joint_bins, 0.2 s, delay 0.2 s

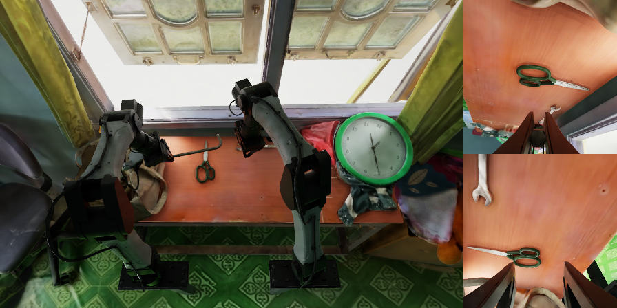R joints 23 118 116 -87 -8 95, 356 -57 159, -4 13 -99, -96 -30 0, 43. L joints 5 99 83 -71 25 -104, 334 190 143, 10 -42 -90, 95 32 -4, 11. Camera -96 -20 894, 51 1 -86, -1 -100 -2

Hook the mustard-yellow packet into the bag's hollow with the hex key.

123 117 118 131 139 108 115 151 127 128 122 135 139 0
